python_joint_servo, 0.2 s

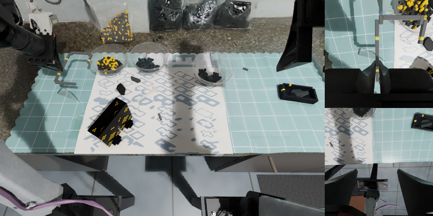R joints -12 84 109 -87 -5 -9, 272 -276 316, 48 -1 -88, -2 -100 0, 87. L joints 19 112 98 -50 12 22, 430 354 133, 46 -6 -88, -10 -100 2, 6. Camera 54 -7 550, 46 1 -89, 1 -100 -1
right.servo_j([-0.205, 1.473, 1.908, -1.515, -0.085, -0.159])
right.gripper.move(0.087)
left.servo_j([0.336, 1.963, 1.709, -0.874, 0.212, 0.380])
left.gripper.move(0.006)

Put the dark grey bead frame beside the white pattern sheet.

left.servo_j([0.252, 1.869, 1.685, -0.923, 0.270, 0.479])
left.gripper.move(0.000)
